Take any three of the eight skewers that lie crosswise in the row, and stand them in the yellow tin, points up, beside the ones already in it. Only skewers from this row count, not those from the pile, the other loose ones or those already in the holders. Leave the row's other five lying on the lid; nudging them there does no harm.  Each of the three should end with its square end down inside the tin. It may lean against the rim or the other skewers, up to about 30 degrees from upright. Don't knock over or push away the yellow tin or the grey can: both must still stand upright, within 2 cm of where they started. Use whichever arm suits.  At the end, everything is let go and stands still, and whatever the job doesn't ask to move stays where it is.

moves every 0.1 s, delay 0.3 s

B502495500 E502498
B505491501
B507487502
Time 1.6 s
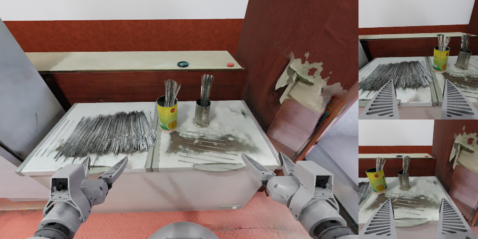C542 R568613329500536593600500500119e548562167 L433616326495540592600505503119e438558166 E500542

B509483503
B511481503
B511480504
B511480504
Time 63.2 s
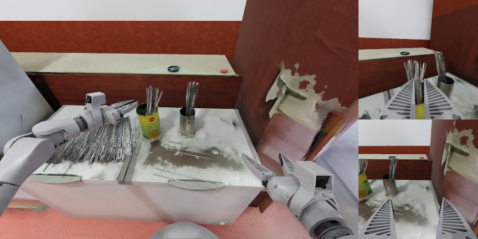C542 R572608327499536593600500501119e552558165 L445602398551524582585498448019e393577242 E500541

hold
hold
hold
hold
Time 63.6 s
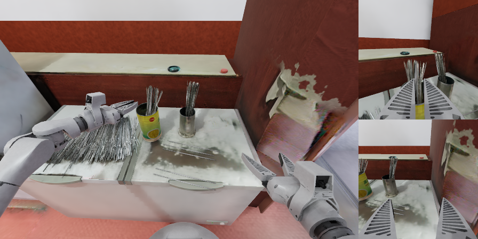C542 R572608327499536593600500501119e552558165 L445603398551524582585498448019e393577242 E500541

hold
hold
hold
hold
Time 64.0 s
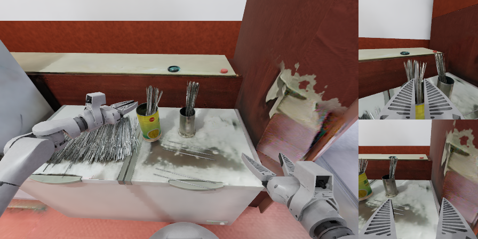C542 R572608327499536593600500501119e552558165 L445603398551524582585498448019e393577242 E500541

done
